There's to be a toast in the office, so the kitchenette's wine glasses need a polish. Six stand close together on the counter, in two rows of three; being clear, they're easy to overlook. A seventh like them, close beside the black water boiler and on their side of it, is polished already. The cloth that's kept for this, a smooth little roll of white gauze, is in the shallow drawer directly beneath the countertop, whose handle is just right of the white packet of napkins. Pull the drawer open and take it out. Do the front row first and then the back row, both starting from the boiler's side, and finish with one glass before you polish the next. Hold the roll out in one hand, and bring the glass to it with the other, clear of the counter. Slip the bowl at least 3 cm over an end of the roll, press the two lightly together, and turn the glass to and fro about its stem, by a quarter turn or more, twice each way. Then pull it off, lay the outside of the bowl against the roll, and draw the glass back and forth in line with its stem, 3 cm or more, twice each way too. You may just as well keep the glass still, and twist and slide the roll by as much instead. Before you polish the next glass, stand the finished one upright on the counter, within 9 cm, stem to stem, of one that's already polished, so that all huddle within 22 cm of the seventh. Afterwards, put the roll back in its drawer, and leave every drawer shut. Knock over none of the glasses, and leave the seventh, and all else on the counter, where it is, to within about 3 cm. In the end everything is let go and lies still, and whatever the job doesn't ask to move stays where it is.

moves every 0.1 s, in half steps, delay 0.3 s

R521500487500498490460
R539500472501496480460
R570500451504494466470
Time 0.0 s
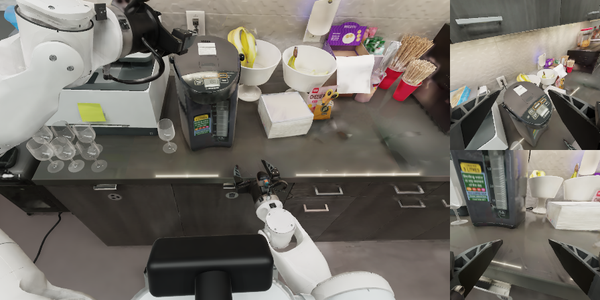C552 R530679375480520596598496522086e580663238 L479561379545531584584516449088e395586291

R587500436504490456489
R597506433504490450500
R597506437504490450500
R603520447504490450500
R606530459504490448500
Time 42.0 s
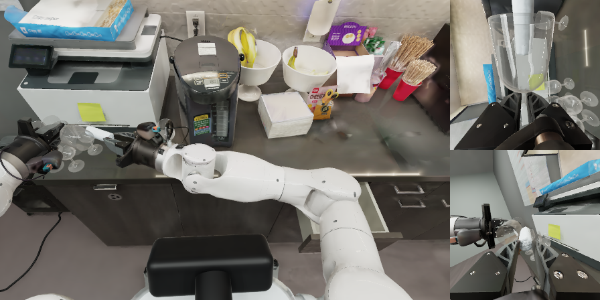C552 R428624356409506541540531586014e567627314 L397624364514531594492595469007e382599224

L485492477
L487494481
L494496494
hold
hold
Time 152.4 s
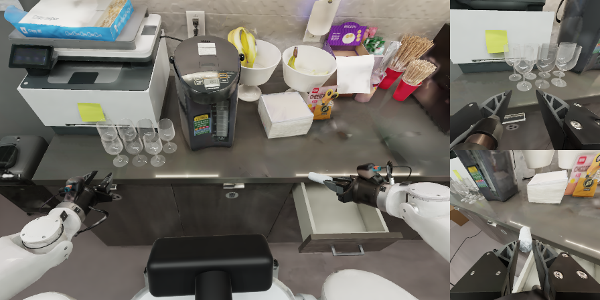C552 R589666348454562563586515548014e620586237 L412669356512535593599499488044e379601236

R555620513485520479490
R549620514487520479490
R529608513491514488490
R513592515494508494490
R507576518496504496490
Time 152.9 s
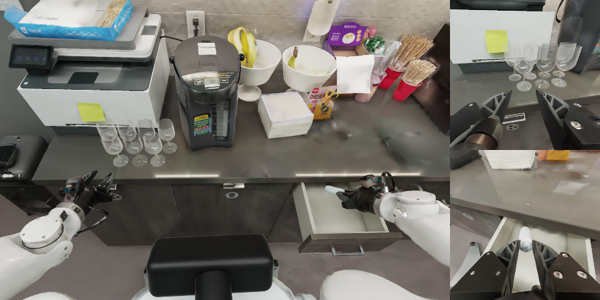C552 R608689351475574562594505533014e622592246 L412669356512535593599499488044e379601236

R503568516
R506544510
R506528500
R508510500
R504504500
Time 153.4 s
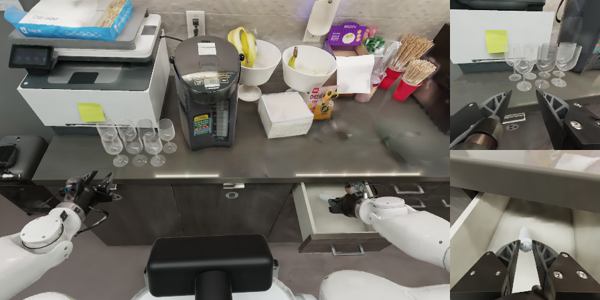C552 R610713356484579559596500526014e622605258 L412669356512535593599499488044e379601236

hold
hold
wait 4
R500500500500500500531
R500500500500500500531
R500490500500500500524
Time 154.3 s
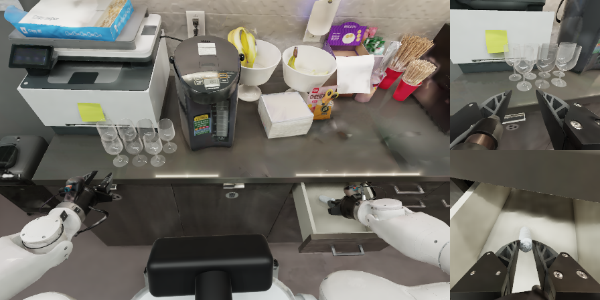C552 R611716356484579559597500526014e621606259 L412669356512535593599499488044e379601236

R500480500500500500506
R503434484506508502500
R505392470512514505500
R504380450516518507500
R499386438518520509500
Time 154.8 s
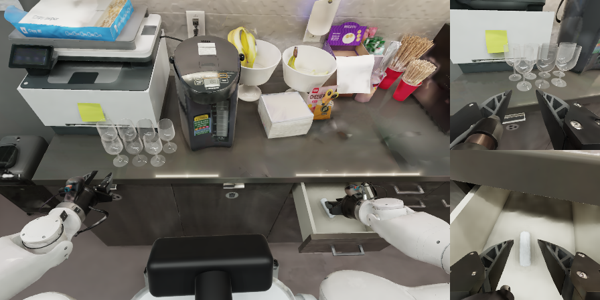C552 R612712355485579560597500524043e621603257 L412669356512535593599499488044e379601236

R494424408522518507500
R489454387528514503500
R484494363528510501500
R487510361528508501500
R492542365516508503500
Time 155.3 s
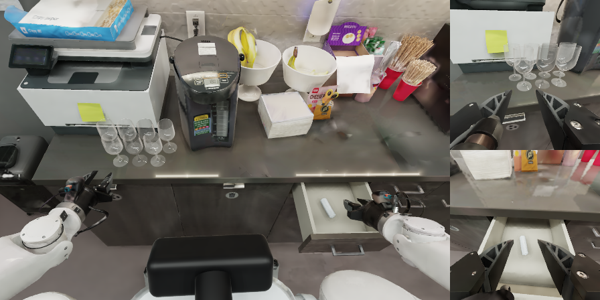C552 R614686340493565576600501508043e620584237 L412669356512535593599499488044e379601236

R504564376506508500500
R512592420492504500500
R518612459480502499500
R512578509488500499500e515554529
R505544530e509540516
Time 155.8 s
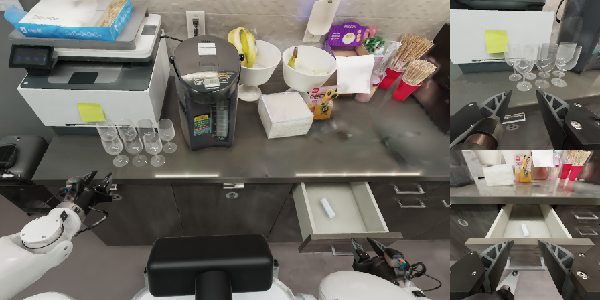C552 R613693310498550587600500502043e618581234 L412669356512535593599499488044e379601236

R501516526
R500504508
hold
hold
hold
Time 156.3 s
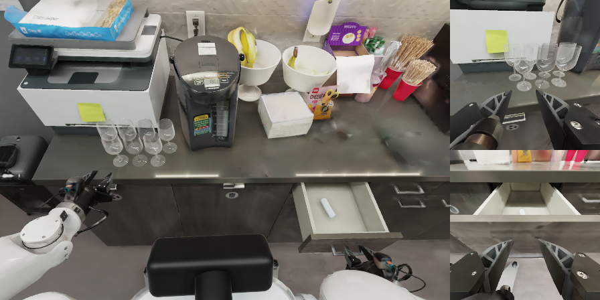C552 R614707311498556583600500502043e621591240 L412669356512535593599499488044e379601236

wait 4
R500500510
R499500518
R498498544
R497498566
R500500500500500500500
R500500500500500500500
R500504504
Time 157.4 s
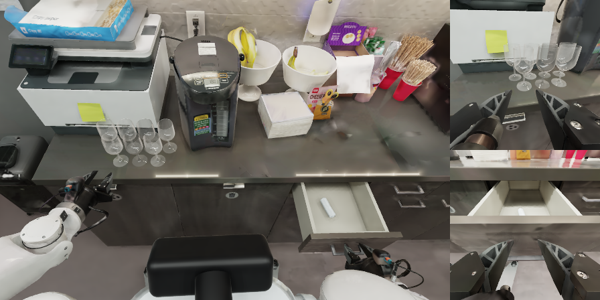C552 R615708313499558582600500501043e621592240 L412669356512535593599499488044e379601236

R500500496
R500500496
hold
hold
R500498506
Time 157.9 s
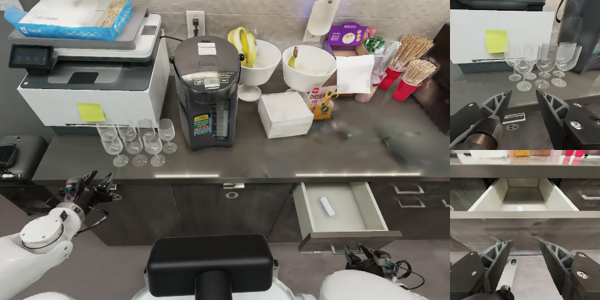C552 R616709312500559581600500501043e621591240 L412669356512535593599499488044e379601236

R499496514
R497496514
R497494514
R497496514
R497496512
R495498514
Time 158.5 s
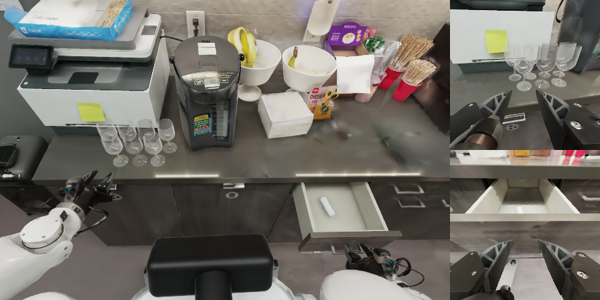C552 R616708313500559581600499501043e621591240 L412669356512535593599499488044e379601236

R495498520
R495496520
R497494516
R498496510
R498496508
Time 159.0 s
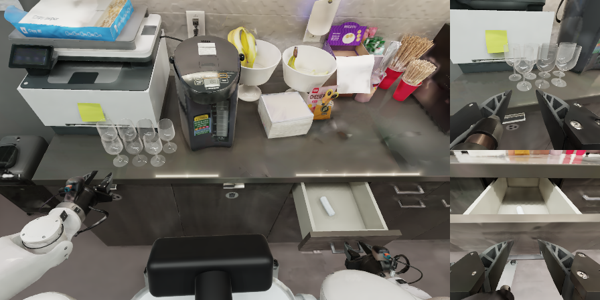C552 R616709315500560580600499500043e621592240 L412669356512535593599499488044e379601236

R498496508
R498496508
R498496508
R500496506
hold
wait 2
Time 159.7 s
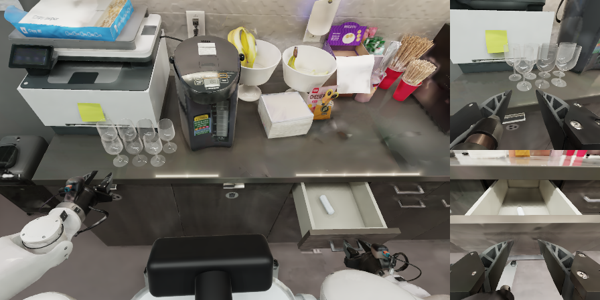C552 R616708316500559581600499501043e621592240 L412669356512535593599499488044e379601236

hold
R499500512
R499500524
R498500544
R497498556
R499496568
R498496576
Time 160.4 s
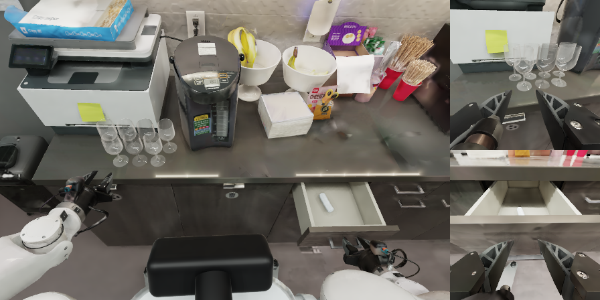C552 R616708320500559581600500500043e622593241 L412669356512535593599499488044e379601236

R499496556
R499496556
R501504560
R499500556
R499494564
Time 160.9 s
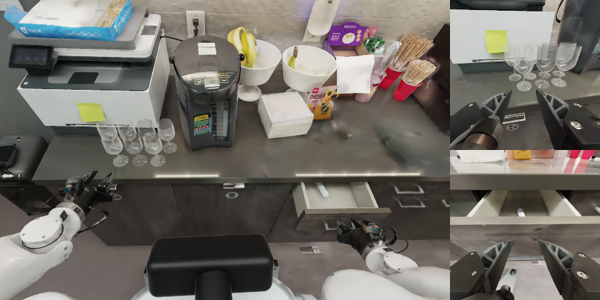C552 R615708335500559581600500501043e622597246 L412669356512535593599499488044e379601236

R501500566
R499498556
R499496556
R502502552
R500500546
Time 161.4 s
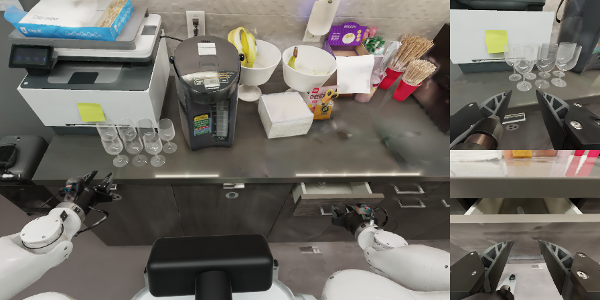C552 R615708350500559581600500500043e622602253 L412669356512535593599499488044e379601236

R500498538
R501502530
R501502528
R501502518
R501500514
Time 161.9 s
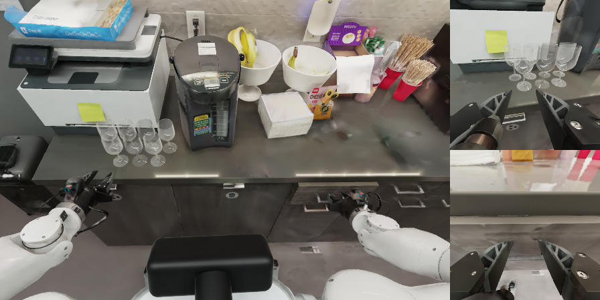C552 R615708361500558581600500501043e622605259 L412669356512535593599499488044e379601236

R501502512
R501502514
R501502512
R501502512
R501502512
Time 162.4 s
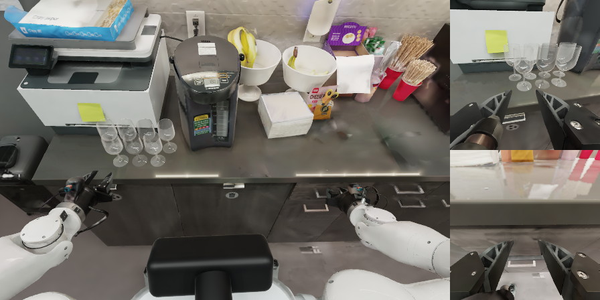C552 R615708366500559581600500501043e621607262 L412669356512535593599499488044e379601236

R500502508
hold
hold
hold
hold
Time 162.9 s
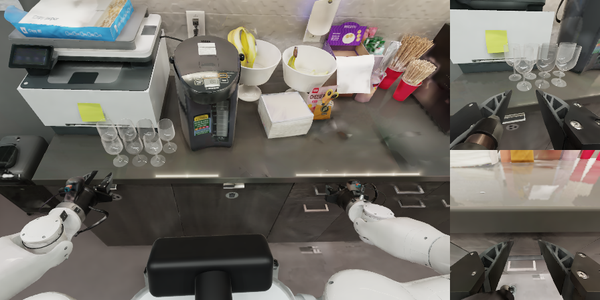C552 R615708369500558581600500501043e621607263 L412669356512535593599499488044e379601236

R501494486500500500517
R501488474500500500517
R502478452498500500510
R499472436
R499472430
R497474432
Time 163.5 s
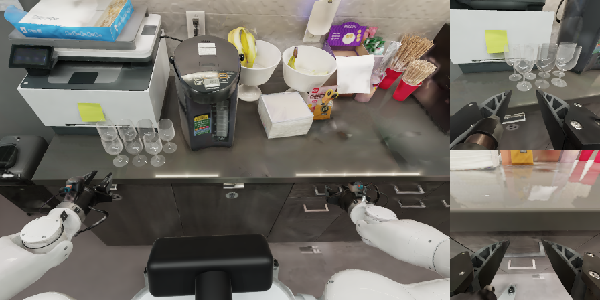C552 R615705366500558581600500501059e621605260 L412669356512535593599499488044e379601236

R499482446
R498490462
R495498478
R497504488
R498506492
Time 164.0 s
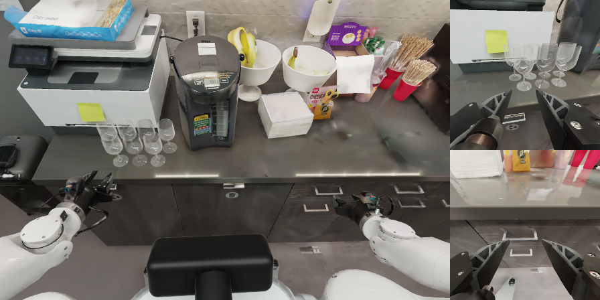C552 R616698352500558581600499500059e622598247 L412669356512535593599499488044e379601236

R500506492
R498506492
R498506492
R500504494
hold
hold
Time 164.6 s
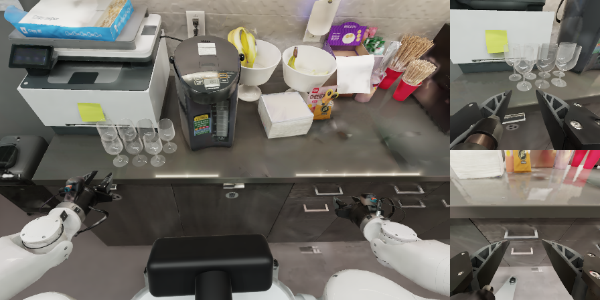C552 R615698351500558581600500501059e622597246 L412669356512535593599499488044e379601236

hold
hold
hold
hold
hold
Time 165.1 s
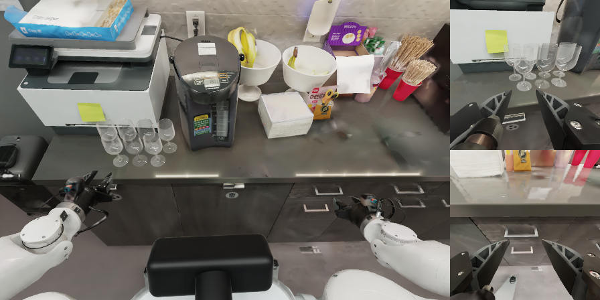C552 R615698350500559581600500501059e622597245 L412669356512535593599499488044e379601236

hold
hold
hold
hold
hold
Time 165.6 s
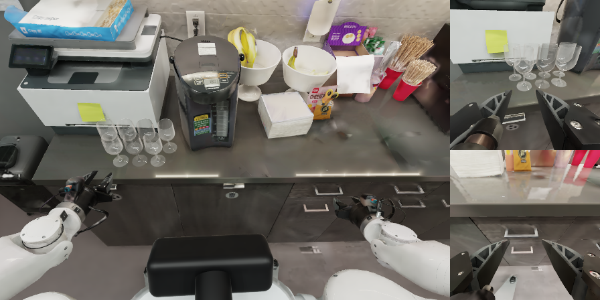C552 R615698350500559581600500501059e622597245 L412669356512535593599499488044e379601236

hold
hold
hold
hold
hold
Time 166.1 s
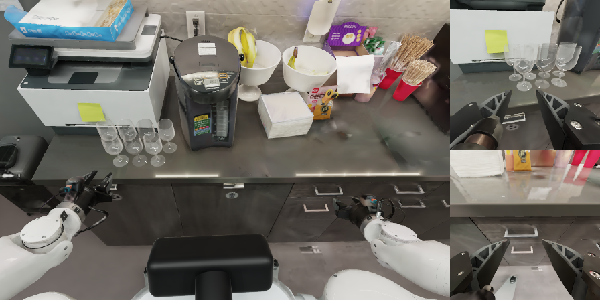C552 R615698350500559581600500501059e622597245 L412669356512535593599499488044e379601236

done
